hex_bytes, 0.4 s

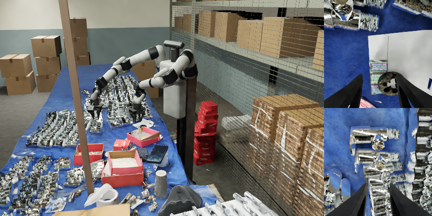R -443 715 1776, 1 100 -2, -100 1 5, 29. L -171 762 1832, -1 100 1, 80 0 60, 44. Base. Camera 808, 0 34 94, 100 0 0

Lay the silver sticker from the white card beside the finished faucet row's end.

800800800800800800AEE7EA7E587C7FC7FA7DE841800800800
